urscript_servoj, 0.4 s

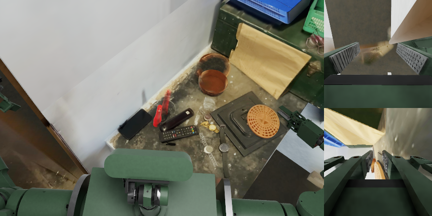R joints -30 33 116 55 84 78 -70, 582 -588 48, 83 51 -23, -19 -12 -97, 24. L joints -22 49 -54 -96 -106 145 -24, 343 504 417, 30 -2 -95, -64 -74 -19, 85. Camera -123 -34 1145, 53 3 -85, 5 -100 0
servoj([-0.5172, 0.5832, 2.0211, 0.9562, 1.4595, 1.3591, -1.2270]) # right
rq_move(182) # right
servoj([-0.3927, 0.8638, -0.9455, -1.6698, -1.8509, 2.5337, -0.4170]) # left
rq_move(0) # left

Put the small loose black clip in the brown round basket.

servoj([-0.4275, 0.5459, 1.9920, 1.0206, 1.4232, 1.3269, -1.2270]) # right
rq_move(178) # right
